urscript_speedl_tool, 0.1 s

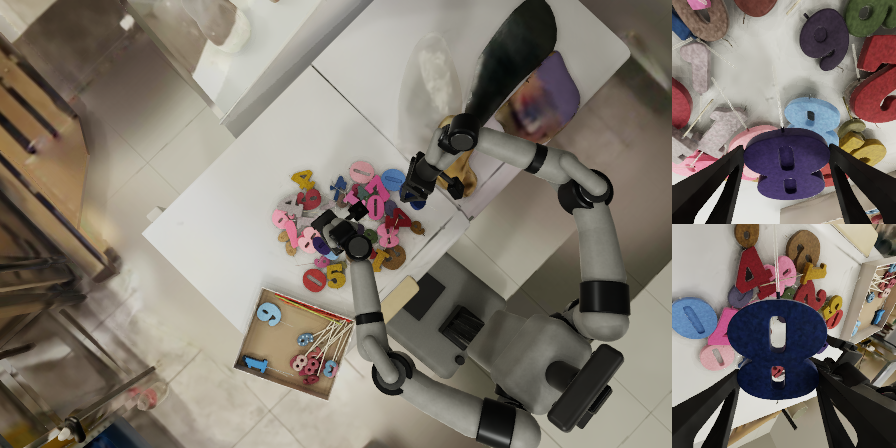R 190 1165 160, -36 85 -38, -31 -50 -81, 63. L -6 1292 46, -6 99 -9, 63 -3 -77, 68. Camera 1366, 0 100 6, 100 0 0

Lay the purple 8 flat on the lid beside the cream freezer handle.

speedl(in_tool([0.000, 0.000, 0.000, 0.00, 0.00, 0.00]), a=5) # right
rq_move(193) # right
speedl(in_tool([-0.002, -0.001, 0.004, 0.00, 0.00, 0.00]), a=5) # left
rq_move(179) # left
